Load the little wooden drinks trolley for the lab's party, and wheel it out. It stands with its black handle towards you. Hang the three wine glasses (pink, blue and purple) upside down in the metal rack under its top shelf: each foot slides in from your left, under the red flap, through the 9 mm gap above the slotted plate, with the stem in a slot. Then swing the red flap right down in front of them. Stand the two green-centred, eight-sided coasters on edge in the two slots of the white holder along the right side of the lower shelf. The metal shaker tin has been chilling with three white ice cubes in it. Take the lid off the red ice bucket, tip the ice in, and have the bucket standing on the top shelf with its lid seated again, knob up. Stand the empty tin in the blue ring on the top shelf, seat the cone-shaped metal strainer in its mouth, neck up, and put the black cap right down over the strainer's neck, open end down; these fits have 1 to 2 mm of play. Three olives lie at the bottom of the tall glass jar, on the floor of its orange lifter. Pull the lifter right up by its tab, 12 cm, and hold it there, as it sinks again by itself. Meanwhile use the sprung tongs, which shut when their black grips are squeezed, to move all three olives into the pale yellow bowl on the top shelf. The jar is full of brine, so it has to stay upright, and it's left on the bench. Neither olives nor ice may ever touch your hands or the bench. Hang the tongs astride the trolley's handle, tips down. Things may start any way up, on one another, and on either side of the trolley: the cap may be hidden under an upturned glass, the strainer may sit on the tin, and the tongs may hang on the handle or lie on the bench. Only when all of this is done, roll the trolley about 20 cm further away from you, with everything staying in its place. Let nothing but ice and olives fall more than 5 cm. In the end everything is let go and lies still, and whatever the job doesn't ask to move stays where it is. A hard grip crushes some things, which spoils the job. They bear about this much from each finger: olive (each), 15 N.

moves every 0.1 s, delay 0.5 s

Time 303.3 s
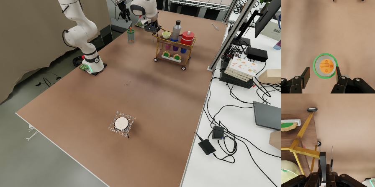C552 R535630521523586545412499547011e411527483 L473635598538591480454500411055e459571732

R505500501500501500540
R502500503500501500540
R499500504500500500538
R494504503500499501528
R492506501500499501518
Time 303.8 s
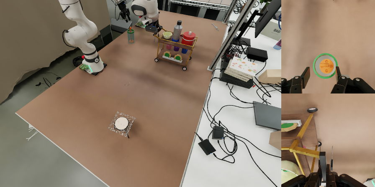C552 R538630520524587544413500549011e413527481 L473635598538591480454500411055e459571732

R493506499500499501508
R493506498
R494505498
R496502499
R498500499
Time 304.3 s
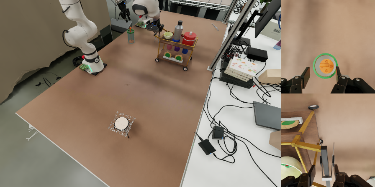C552 R540629521526586544413500550051e414527481 L473635598538591480454500411055e459571732

hold
R499498500
R499498500
R498490498
R497481495
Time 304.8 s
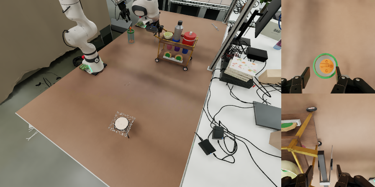C552 R538631520525586544413499550051e414527481 L473635598538591480454500411055e459571732

R494466492
R492453490
R492446489
R491444488
R492455490
